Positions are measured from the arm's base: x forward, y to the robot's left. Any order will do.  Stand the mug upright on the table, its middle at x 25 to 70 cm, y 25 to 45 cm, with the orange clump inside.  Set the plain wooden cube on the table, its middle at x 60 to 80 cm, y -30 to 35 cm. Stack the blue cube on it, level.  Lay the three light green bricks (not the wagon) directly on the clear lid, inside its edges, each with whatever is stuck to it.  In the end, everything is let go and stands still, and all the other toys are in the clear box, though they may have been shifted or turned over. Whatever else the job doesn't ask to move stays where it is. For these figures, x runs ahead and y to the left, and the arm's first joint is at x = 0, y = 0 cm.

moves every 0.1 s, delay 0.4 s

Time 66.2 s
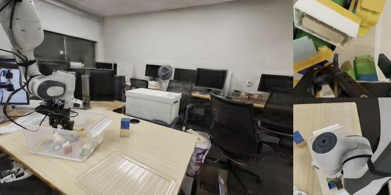C513 R392607424487599502403487521066e385452356

R501501500497498499500
R501501500497498499500
R501501500498499499500
R501501500498499499460
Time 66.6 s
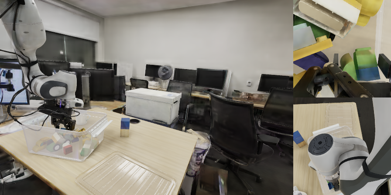C513 R393608427487599503403486521066e385453357

R501501500499500499460
R501501500499501499460
R501500500500501500460
R500500499500501500460
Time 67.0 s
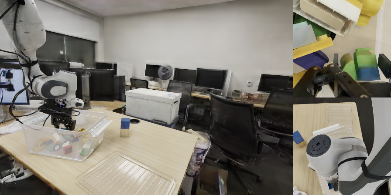C513 R393608427487599501403487520065e385453358

R500500499500500500460
hold
hold
hold
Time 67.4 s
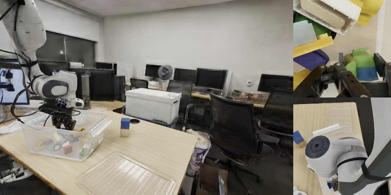C513 R393608428488599500403488520052e385453358

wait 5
R500492496
R500483493
R501473491
R502464490
R503452488
R503445485
R510437478501498500490
R516431473502496500490
